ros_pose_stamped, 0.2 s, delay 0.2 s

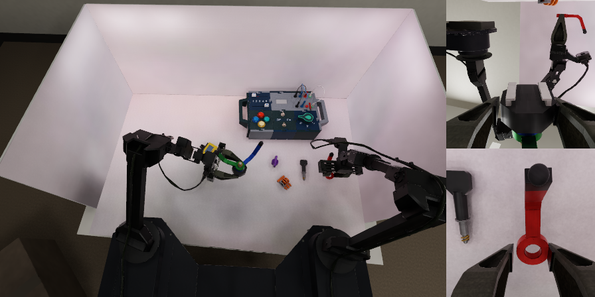R 279 -377 61, 2 -1 -100, -4 -100 1, 33. L 264 -2 142, -28 -96 -1, 96 -28 -1, 51. Camera -13 37 922, 42 2 -91, 4 -100 -1
right_pose: {position: {x: 0.2787, y: -0.3773, z: 0.0613}, orientation: {x: 1.000, y: -0.018, z: 0.009, w: 0.007}}
right_gripper: {position: 0.0331}
left_pose: {position: {x: 0.2637, y: -0.0023, z: 0.1415}, orientation: {x: 0.566, y: 0.427, z: -0.566, w: 0.420}}
left_gripper: {position: 0.0513}

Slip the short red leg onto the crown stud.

right_pose: {position: {x: 0.3566, y: -0.3295, z: 0.1519}, orientation: {x: 0.959, y: 0.257, z: 0.109, w: 0.041}}
right_gripper: {position: 0.0218}
left_pose: {position: {x: 0.2638, y: -0.0023, z: 0.1414}, orientation: {x: 0.566, y: 0.428, z: -0.566, w: 0.420}}
left_gripper: {position: 0.0402}
